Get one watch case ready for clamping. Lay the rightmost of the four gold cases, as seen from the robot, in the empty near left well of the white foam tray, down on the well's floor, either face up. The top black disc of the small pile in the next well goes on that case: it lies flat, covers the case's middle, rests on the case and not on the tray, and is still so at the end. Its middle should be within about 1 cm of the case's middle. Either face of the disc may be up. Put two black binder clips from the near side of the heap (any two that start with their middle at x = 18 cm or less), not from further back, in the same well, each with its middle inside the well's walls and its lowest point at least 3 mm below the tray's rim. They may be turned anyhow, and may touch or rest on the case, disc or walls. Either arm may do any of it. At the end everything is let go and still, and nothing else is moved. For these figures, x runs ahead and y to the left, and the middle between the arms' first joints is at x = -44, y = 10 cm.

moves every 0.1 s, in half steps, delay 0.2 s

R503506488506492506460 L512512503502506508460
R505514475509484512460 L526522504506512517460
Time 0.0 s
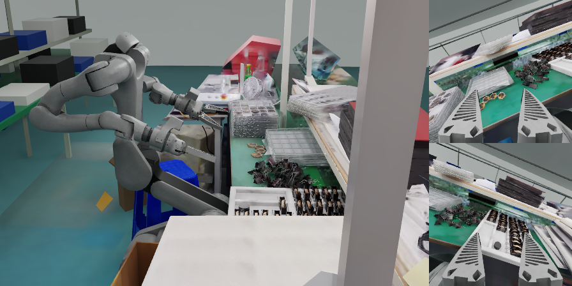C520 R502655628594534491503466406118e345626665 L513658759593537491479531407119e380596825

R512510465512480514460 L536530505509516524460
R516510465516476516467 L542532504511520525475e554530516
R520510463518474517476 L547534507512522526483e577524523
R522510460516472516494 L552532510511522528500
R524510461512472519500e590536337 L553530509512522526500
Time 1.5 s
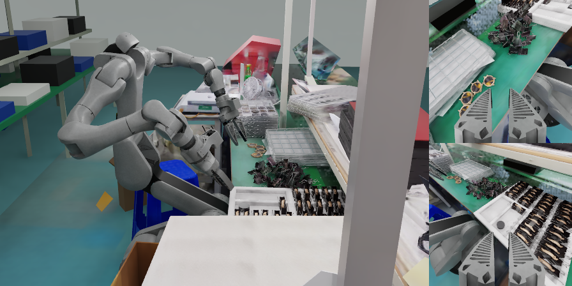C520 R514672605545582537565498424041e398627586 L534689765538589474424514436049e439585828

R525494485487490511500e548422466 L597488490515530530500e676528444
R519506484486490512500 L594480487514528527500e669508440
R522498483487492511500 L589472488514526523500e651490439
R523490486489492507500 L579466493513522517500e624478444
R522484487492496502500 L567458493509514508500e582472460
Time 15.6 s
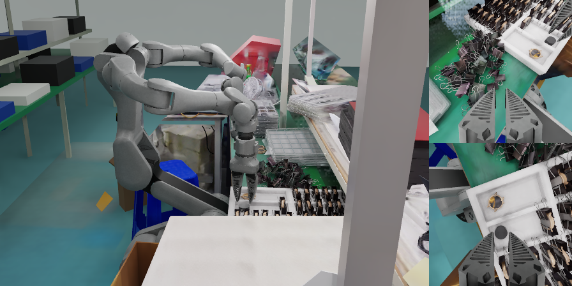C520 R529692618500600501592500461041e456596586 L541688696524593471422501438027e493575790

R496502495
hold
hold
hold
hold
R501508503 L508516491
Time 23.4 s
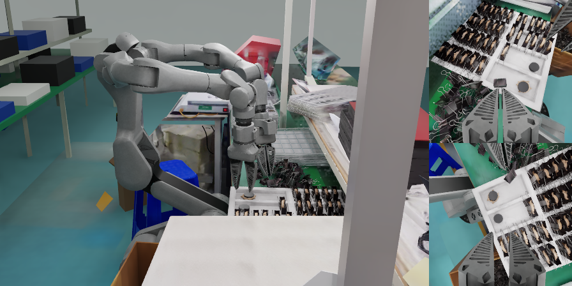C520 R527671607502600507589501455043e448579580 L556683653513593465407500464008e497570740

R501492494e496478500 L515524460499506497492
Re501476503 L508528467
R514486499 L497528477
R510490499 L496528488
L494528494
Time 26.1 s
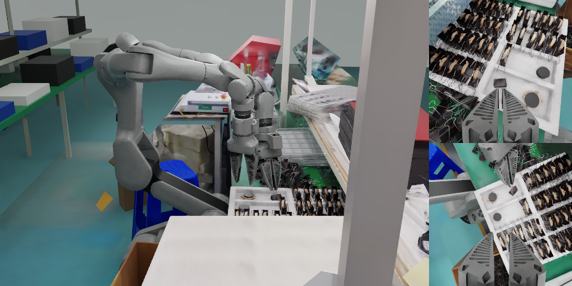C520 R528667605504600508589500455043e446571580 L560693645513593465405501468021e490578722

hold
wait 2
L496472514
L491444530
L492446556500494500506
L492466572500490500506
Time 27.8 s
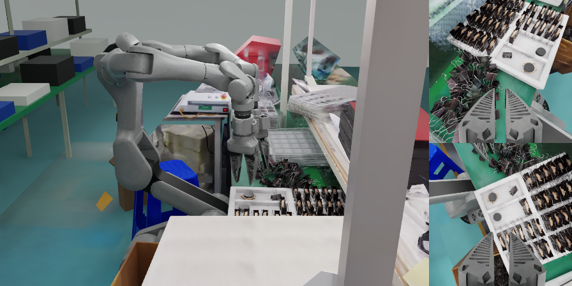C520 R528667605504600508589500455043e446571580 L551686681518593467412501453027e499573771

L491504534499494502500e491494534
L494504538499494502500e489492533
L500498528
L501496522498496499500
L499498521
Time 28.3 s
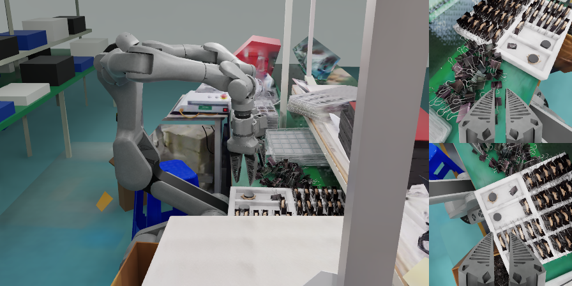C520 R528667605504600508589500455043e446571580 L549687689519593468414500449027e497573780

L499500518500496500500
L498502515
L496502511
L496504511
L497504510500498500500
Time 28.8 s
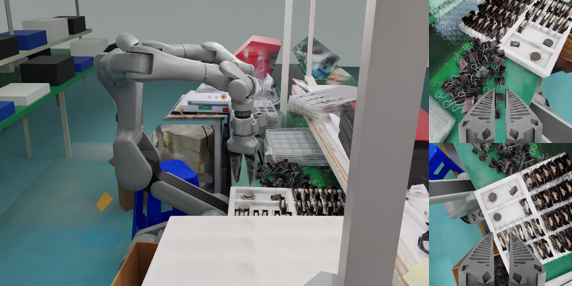C520 R528667605504600508589500455043e446571580 L549687693520593468415501447027e496573784

L498502511
L498502508e498490503
L497502505e499490502
L504492498
L502494497
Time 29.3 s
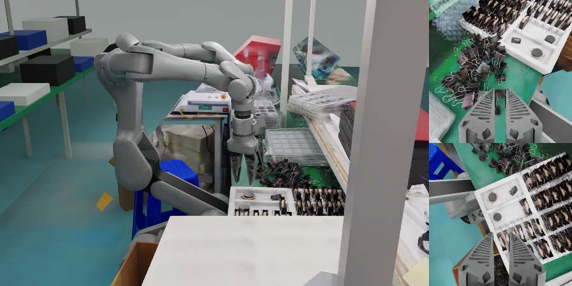C520 R528667605504600508589500455043e446571580 L548689696521593469416501447027e495573785

L501496498
L501496498
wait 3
L506514490
L512530479
L511540481
L506542483
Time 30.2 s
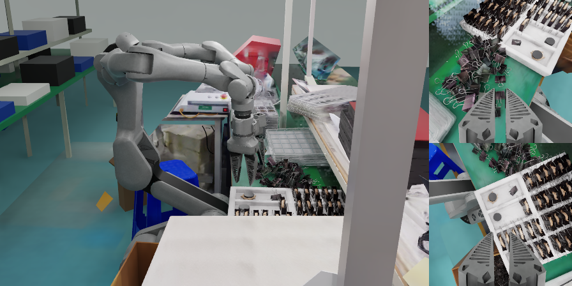C520 R528667605504600508589500455043e446571580 L550690693521592468416501446027e496573783

L505540487
L503540488
L500526496502498501473
L497514498502500501473
L497506501500500500490
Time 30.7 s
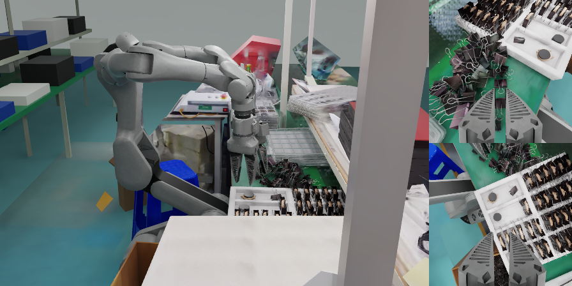C520 R528667605504600508589500455043e446571580 L552697690521593469416501446010e498577779

L497506501500500500492
L497506501500500500492
L497506501500500500492
L497480501
L497454501
L501434503
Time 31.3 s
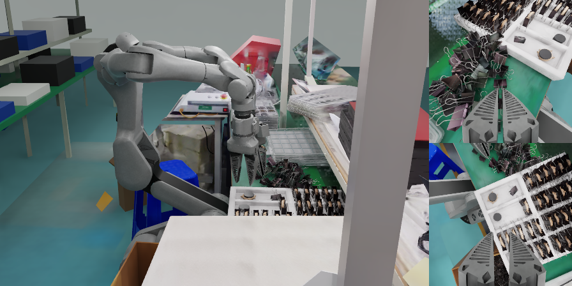C520 R528667605504600508589500455043e446571580 L551697690521593468416500446008e498576779

L501430505
L502456504
L502484504
L500500504
hold
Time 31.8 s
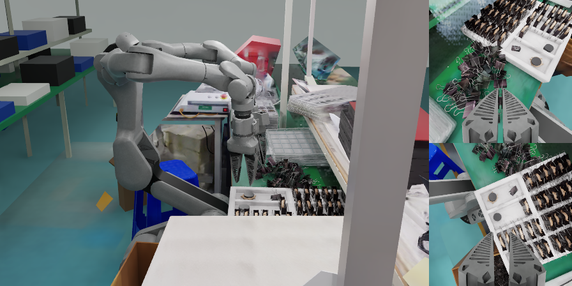C520 R528667605504600508589500455043e446571580 L552685690521592468416500446008e497571780

hold
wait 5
L495496481500504500492
L490494459500508500492
L485492440500512500492
L484492432500512500492
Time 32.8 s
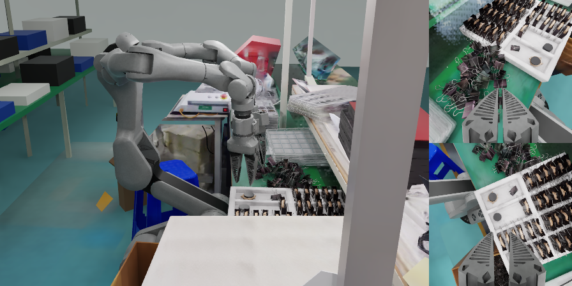C520 R528667605504600508589500455043e446571580 L551684687520593468415500448008e497570777

L485490428500512500492
L485492428500512500492
L488494427500512500492
L490496427500512500492
L494496424500512500492
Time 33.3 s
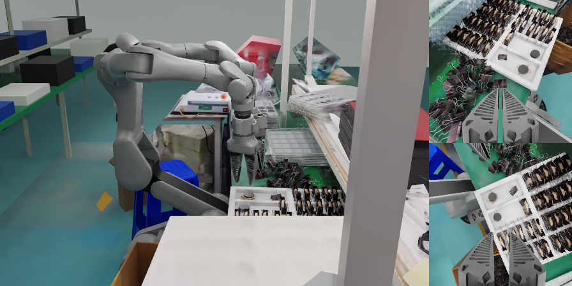C520 R528667605504600508589500455043e446571580 L547683670516593466410500457008e499569764

L498500426500512500492
L499504427501510498492
L502504427501508498492
L500516430500508500492
L500530437500508500492
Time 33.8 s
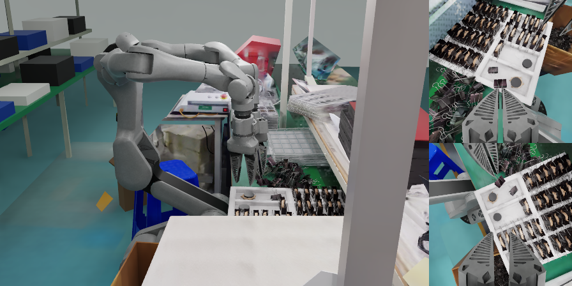C520 R528667605504600508589500455043e446571580 L547683653514593465406500465008e499569747

L499540460
L493546480
L495544492
L496540495
L497524498499500502516
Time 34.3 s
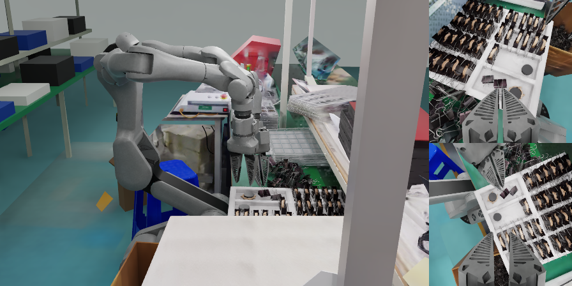C520 R528667605504600508589500455043e446571580 L548691645513593465405501468008e496572735

L497512498499500502516
L498504499500500500514
L498504499
L498504499
L497504498
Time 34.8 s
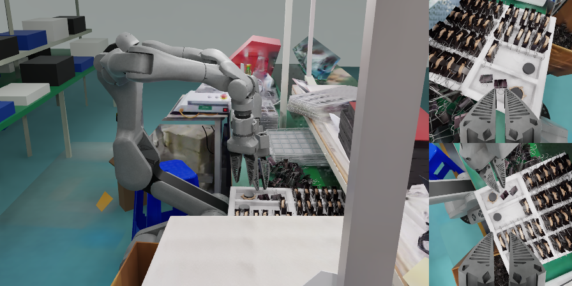C520 R528667605504600508589500455043e446571580 L548693645512593465405501468023e496574735

L498504499
L496482507
L494458517
L492432525498500499522
L492422533498498499522
L492426533500498500513
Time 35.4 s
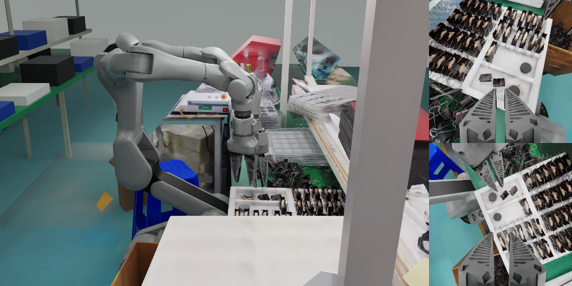C520 R528667605504600508589500455043e446571580 L545687647512593464405500468032e497571739

L493432531
L498458520
L502482508
L501496503
L500496500
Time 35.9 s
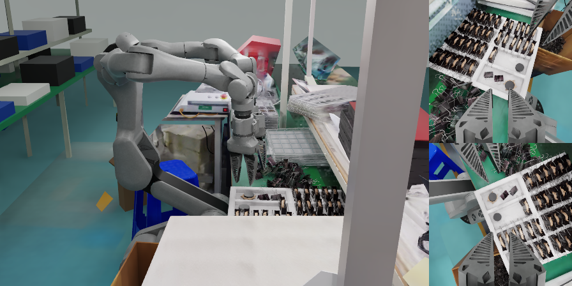C520 R528667605504600508589500455043e446571580 L543675652512593464405500468044e498564748

L500496500
L500496500
L500496500
hold
hold
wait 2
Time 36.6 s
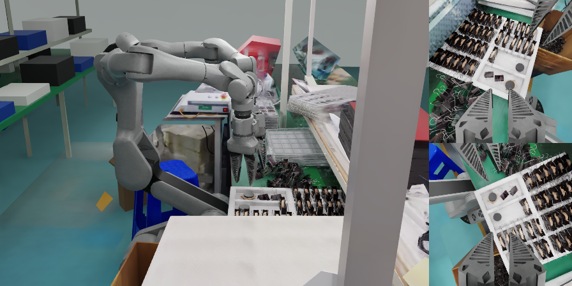C520 R528667605504600508589500455043e446571580 L543675652512593464405500468044e498564748

hold
hold
hold
hold
hold
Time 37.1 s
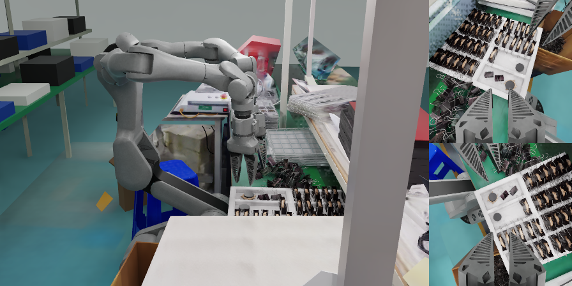C520 R528667605504600508589500455043e446571580 L543675652512593464405500468044e498564748

hold
hold
hold
hold
hold
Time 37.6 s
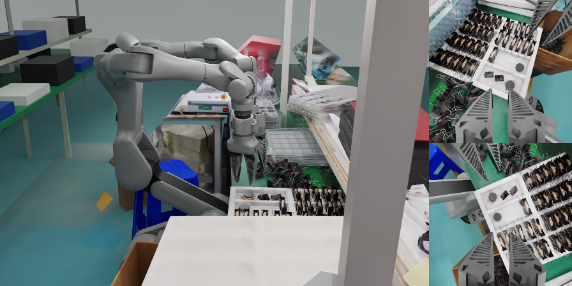C520 R528667605504600508589500455043e446571580 L543675652512593464405500468044e498564748

done
